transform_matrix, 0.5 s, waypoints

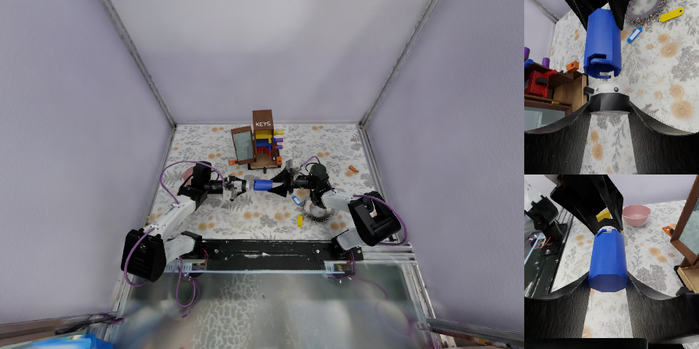R 236 -20 178, 5 100 0, 100 -5 -8, 46. L 237 99 165, 15 -94 -30, -84 4 -54, 46. Camera -173 -1 957, 51 2 -86, 1 -100 -2
right matrix: 0.083 0.995 0.052 0.236 -0.004 -0.052 0.999 -0.020 0.997 -0.084 -0.001 0.178; gripper: 0.046
left matrix: -0.525 -0.839 0.145 0.237 -0.327 0.042 -0.944 0.099 0.786 -0.543 -0.296 0.165; gripper: 0.046

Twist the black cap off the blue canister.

right matrix: 0.145 0.988 0.049 0.235 0.002 -0.050 0.999 -0.022 0.989 -0.145 -0.009 0.173; gripper: 0.000
left matrix: -0.560 -0.816 0.141 0.239 -0.306 0.046 -0.951 0.100 0.770 -0.576 -0.276 0.173; gripper: 0.001
